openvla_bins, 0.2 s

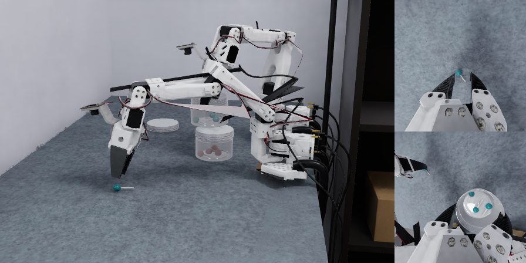R 20 -60 1135, -30 95 9, 25 -1 97, 80. L -144 70 994, -26 94 23, 17 -19 97, 34. Camera 389, 0 -96 -28

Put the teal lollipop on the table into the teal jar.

129 130 125 129 124 126 169 127 131 125 128 126 126 75
